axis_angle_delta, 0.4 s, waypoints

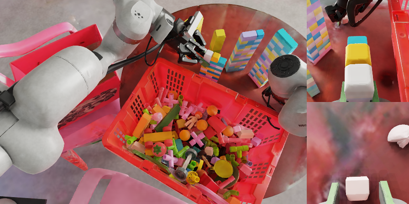R 449 -517 19, 3 -45 -89, -100 -8 0, 47. L 541 -193 174, -33 -81 -49, -93 38 1, 24. Camera 102 -74 878, 37 6 -93, 6 -100 -4

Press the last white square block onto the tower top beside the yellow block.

right position: 0.2 0.1 0.0; rotation: 0.18 -0.85 0.50 0.2; gripper: 4.3
left position: 0.1 0.1 -0.4; rotation: 0.60 -0.77 0.23 0.6; gripper: 0.0
